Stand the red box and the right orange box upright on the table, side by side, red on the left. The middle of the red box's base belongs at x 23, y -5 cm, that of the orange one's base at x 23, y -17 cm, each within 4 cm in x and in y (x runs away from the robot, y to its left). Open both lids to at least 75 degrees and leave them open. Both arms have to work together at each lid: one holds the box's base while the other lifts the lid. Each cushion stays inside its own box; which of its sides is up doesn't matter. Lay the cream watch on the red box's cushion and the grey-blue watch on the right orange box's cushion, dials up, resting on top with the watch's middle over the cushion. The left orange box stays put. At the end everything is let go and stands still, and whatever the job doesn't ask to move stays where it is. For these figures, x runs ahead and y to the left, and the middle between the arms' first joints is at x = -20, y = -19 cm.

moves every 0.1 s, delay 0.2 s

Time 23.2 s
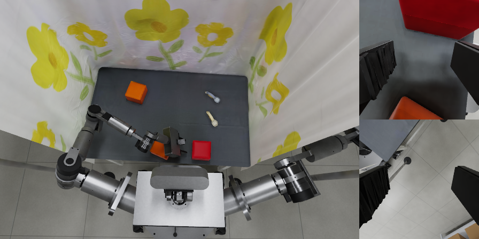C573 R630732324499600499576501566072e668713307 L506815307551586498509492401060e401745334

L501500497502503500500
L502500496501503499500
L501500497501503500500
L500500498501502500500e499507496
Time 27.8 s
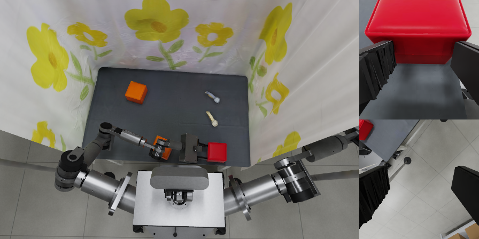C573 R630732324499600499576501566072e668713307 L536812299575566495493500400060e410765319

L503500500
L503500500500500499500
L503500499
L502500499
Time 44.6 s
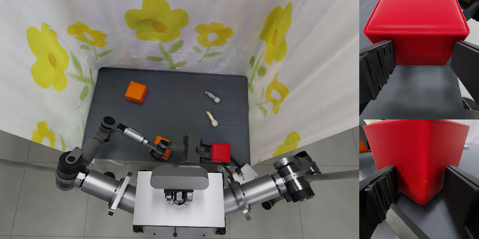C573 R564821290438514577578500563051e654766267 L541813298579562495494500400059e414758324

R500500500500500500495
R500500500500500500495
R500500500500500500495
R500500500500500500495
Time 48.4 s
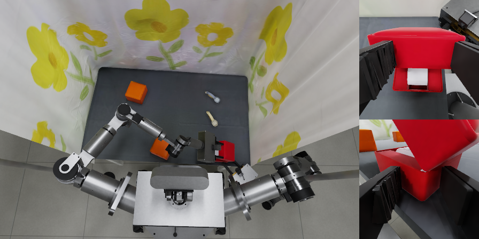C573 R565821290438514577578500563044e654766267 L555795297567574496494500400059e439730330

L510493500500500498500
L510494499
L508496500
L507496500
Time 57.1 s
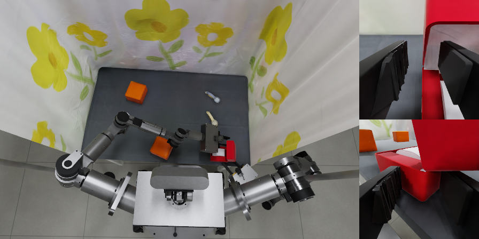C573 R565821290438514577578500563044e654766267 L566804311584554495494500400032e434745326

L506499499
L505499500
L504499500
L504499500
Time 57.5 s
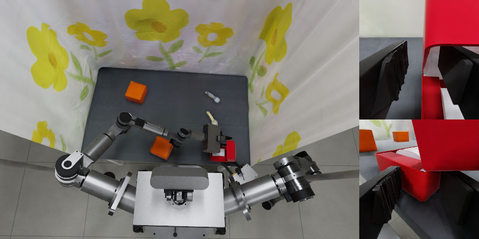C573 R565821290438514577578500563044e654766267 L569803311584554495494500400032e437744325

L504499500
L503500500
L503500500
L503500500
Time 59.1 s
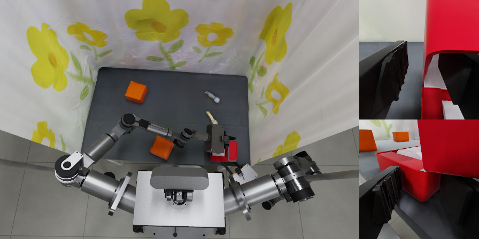C573 R565821290438514577578500563044e654766267 L574803311584554495494501400032e442742323

hold
hold
hold
R500500500500500500528 L500500500500500499494
R500500500500500500528 L500500500500500499494
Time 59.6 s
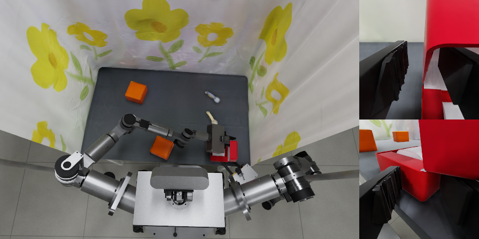C573 R565821290438514577578500563044e654766267 L574804311584554495494501400032e442742322

R500500500500500500506 L500500500500500500489
L500500500500500500489
L500500500500500500489
L500500501500500500490
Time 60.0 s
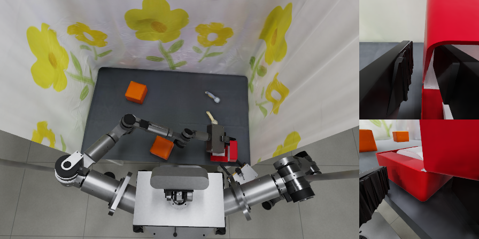C573 R565821290438514577578500563073e654766267 L574804311585553495494500400020e442742322

L500499500500500500493
L500500500500500500494
L500500500500500500495
hold
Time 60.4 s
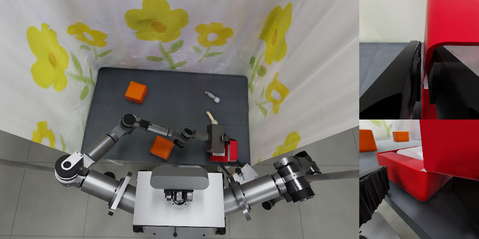C573 R565821290438514577578500563073e654766267 L574804311585553495494500400004e442742322

hold
hold
L500500500500500500504
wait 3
L498495502
L497489503
L494489505
L492491506
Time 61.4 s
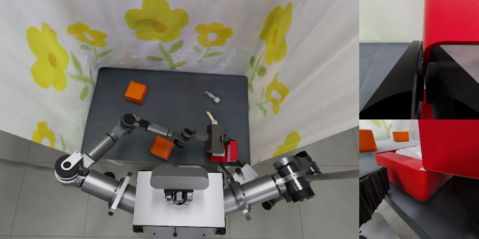C573 R565821290438514577578500563073e654766267 L574802310584554495494501400002e441741323

L491491506
L493493505
L492494505
L490493506
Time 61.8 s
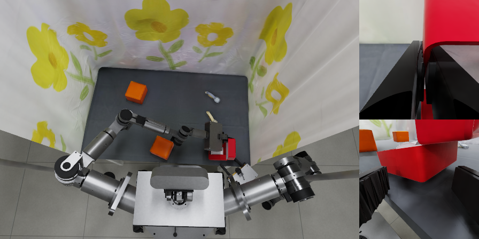C573 R565821290438514577578500563073e654766267 L570799313584554495494501400002e438738327

L490492507
L490492507
L494496505
L499499502
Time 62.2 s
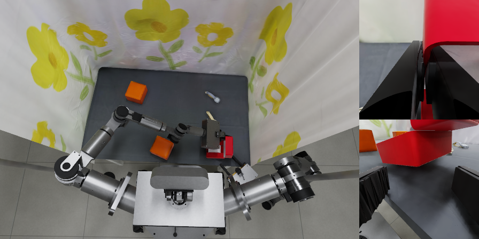C573 R565821290438514577578500563073e654766267 L566796315584554495494501400002e435736330

hold
hold
hold
hold
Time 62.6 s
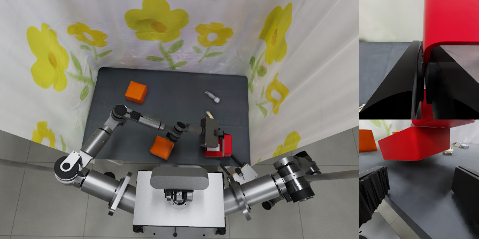C573 R565821290438514577578500563073e654766267 L565795316584554496494501400002e433736331

L495500504499498500500
L490499508499496501500
L490499508499496501500
L490500510500495501500
L489500509500495501500
L489500508499496501500
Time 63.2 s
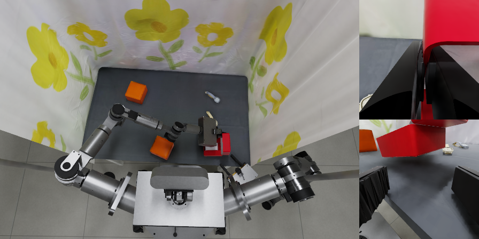C573 R565821290438514577578500563073e654766267 L562795319584555500500500400002e430737332

L489500509499496501500
L490500508500496501500
L491500508500496501500
L490499508499495501500
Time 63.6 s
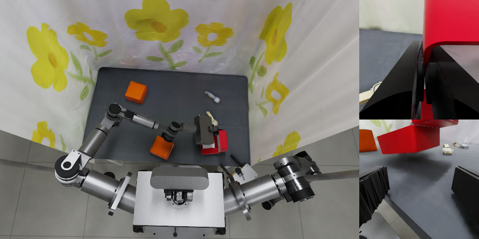C573 R565821290438514577578500563073e654766267 L557795323583556505507499400002e426738333

L489500509499495501500
L490500509500496501500
L490500509500496501500
L489499509499496501500
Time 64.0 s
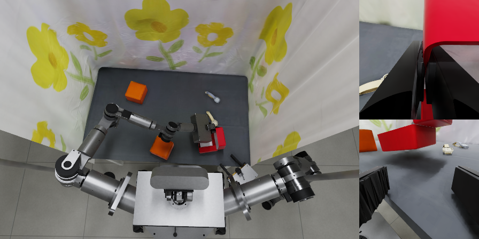C573 R565821290438514577578500563073e654766267 L553795327581558510513499401002e422740334

L489500509499495501500
L491500508500496500500
L491500507500496501500
L489500509499495501500
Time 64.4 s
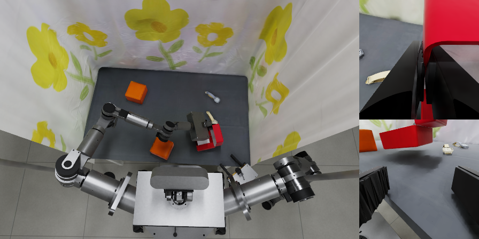C573 R565821290438514577578500563073e654766267 L549794331579559515520499402002e419740334

L489499509499496501500
L489500509499496501500
L490500509500496501500
L490500509500495501500
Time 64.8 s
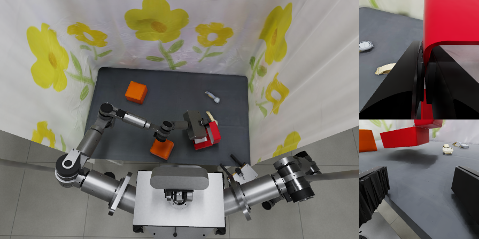C573 R565821290438514577578500563073e654766267 L544795335577560520526498404002e416741335

L489500508499495501500
L490500507499496501500
L490500508500496501500
L489500508500496501500
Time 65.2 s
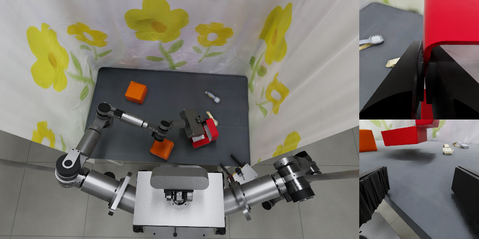C573 R565821290438514577578500563073e654766267 L539795339574562525534498406002e413741335

L489500508500496501500
L489500508499496501500
L489500508499496501500
L489500508500495501500
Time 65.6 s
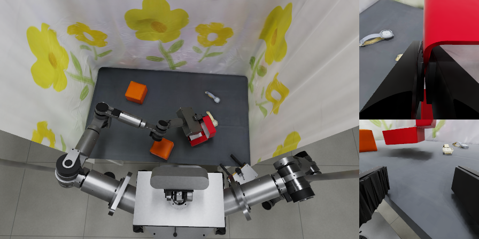C573 R565821290438514577578500563073e654766267 L535795342572563529539499408002e411741335

L488500508500495501500
L490500507500496501500
L490500507500496501500
L489500508499496500500
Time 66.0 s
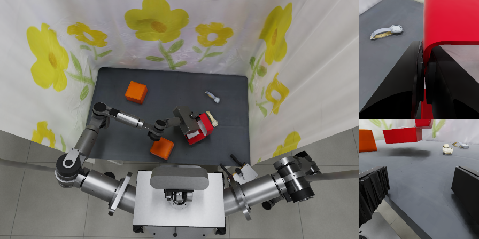C573 R565821290438514577578500563073e654766267 L530795346569564534545499411002e408742336

L488500508499496500500
L487500507500495501500
L488500507500495501500
L489500507499496501500
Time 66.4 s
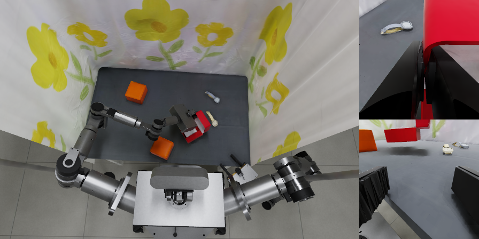C573 R565821290438514577578500563073e654766267 L525795349566565538551499414002e406742336

L488500508499496501500
L490500507500496501500
L490501506500496500500
L489501506500496500500
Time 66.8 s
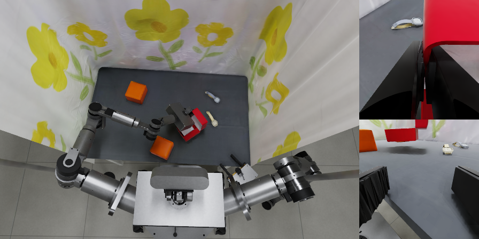C573 R565821290438514577578500563073e654766267 L520795353562567542557499418002e403742336

L488501506500496500500
L488500506500496500500
L487500507500495500500
L488500507500495500500
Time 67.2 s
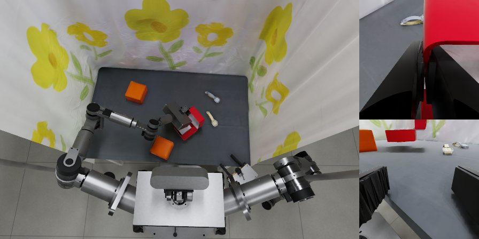C573 R565821290438514577578500563073e654766267 L515795355559567545562499421002e401743335

L488501506500495500500
L492501504e495507496
L492500504500498500500e494507496
L489501505500496500500
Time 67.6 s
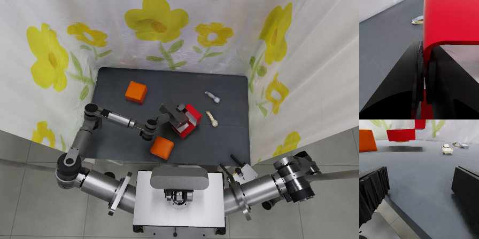C573 R565821290438514577578500563073e654766267 L510795358556566550567499426002e398744335

L488501505500495500500
L488500506500496500500
L488500506500496500500
L487501506500495500500
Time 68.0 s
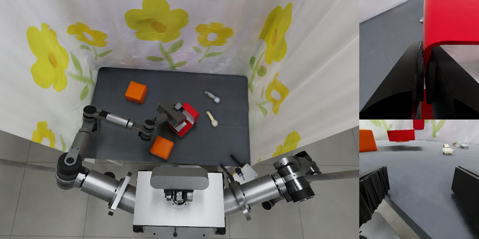C573 R565821290438514577578500563073e654766267 L505795361552567553572499430002e396746333

L487501506500495500500
L492501504
L492501503500498500500
L488500505500496500500e493507495
